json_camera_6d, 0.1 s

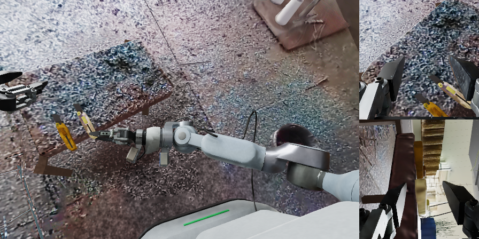R -268 51 587, -98 -7 -17, 18 -32 -93, 46. L -322 -88 403, 3 -46 89, 93 33 14, 53. Camera 864, 16 -32 -93
{"right": {"position": [-0.268, 0.051, 0.587], "rotation": [-0.007, 0.944, -0.329, 0.178, -0.322, -0.930], "gripper": 0.046}, "left": {"position": [-0.322, -0.088, 0.403], "rotation": [0.360, -0.825, -0.436, 0.932, 0.333, 0.139], "gripper": 0.053}}

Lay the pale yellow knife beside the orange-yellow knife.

{"right": {"position": [-0.236, 0.057, 0.589], "rotation": [0.040, 0.950, -0.311, 0.169, -0.313, -0.935], "gripper": 0.046}, "left": {"position": [-0.322, -0.089, 0.403], "rotation": [0.360, -0.825, -0.435, 0.933, 0.334, 0.138], "gripper": 0.054}}
